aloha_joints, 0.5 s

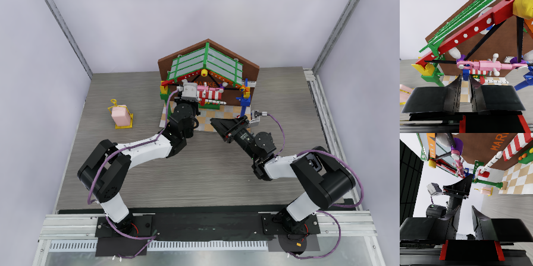R joints 32 89 24 75 -7 83, 318 -37 214, 76 63 15, 19 0 -98, 29. L joints -43 98 57 41 -38 -1, 434 51 223, 100 -8 -2, -8 -100 1, 15. Camera -162 7 966, 50 1 -87, -1 -100 -2
[-0.753, 1.716, 0.999, 0.708, -0.657, -0.013, 0.18, 0.562, 1.562, 0.423, 1.300, -0.130, 1.457, 0.33]

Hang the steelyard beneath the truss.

[-0.746, 1.726, 1.007, 0.706, -0.652, -0.011, 0.00, 0.562, 1.562, 0.423, 1.300, -0.130, 1.455, 0.33]
